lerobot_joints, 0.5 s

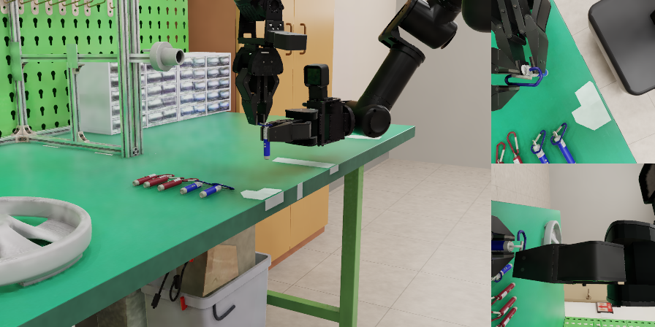R joints -48 -24 117 -59 -69 -54 24, 409 58 97, 19 98 0, 98 -19 -1, 13. L joints -99 15 -128 -80 -26 -47 -38, 433 67 128, 0 0 -100, 45 89 0, 13. Camera -173 1087 297, 51 -83 -22, -85 -53 0
{"right_j1.pos": -48.2, "right_j2.pos": -24.0, "right_j3.pos": 116.8, "right_j4.pos": -58.5, "right_j5.pos": -69.3, "right_j6.pos": -53.6, "right_j7.pos": 24.4, "right_grip.pos": 12, "left_j1.pos": -99.0, "left_j2.pos": 15.5, "left_j3.pos": -127.9, "left_j4.pos": -79.5, "left_j5.pos": -25.7, "left_j6.pos": -46.5, "left_j7.pos": -38.2, "left_grip.pos": 12}

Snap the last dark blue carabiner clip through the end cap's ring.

{"right_j1.pos": -48.2, "right_j2.pos": -24.0, "right_j3.pos": 116.8, "right_j4.pos": -58.5, "right_j5.pos": -69.4, "right_j6.pos": -53.6, "right_j7.pos": 24.4, "right_grip.pos": 0, "left_j1.pos": -96.3, "left_j2.pos": 15.2, "left_j3.pos": -124.5, "left_j4.pos": -74.9, "left_j5.pos": -27.4, "left_j6.pos": -50.1, "left_j7.pos": -39.1, "left_grip.pos": 0}
